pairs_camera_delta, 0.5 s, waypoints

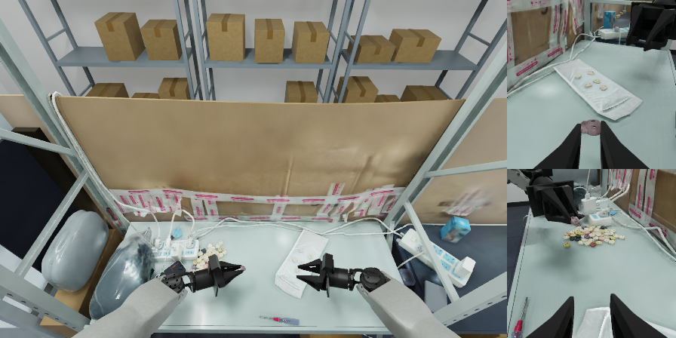R 152 332 806, -94 0 35, 26 -68 69, 29. L -47 331 825, 93 -11 34, 33 67 -66, 15. Base. Camera 944, 1 -71 -71

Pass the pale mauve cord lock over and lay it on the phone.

R: position x=+103 y=+7 z=-1 rotation rx=-2.9 ry=+15.1 rz=+4.0 grip=+1 | L: position x=-70 y=+14 z=+11 rotation rx=-1.9 ry=-22.1 rz=-17.4 grip=-4 | base forward=+0 left=+0 turn_left=+0.0
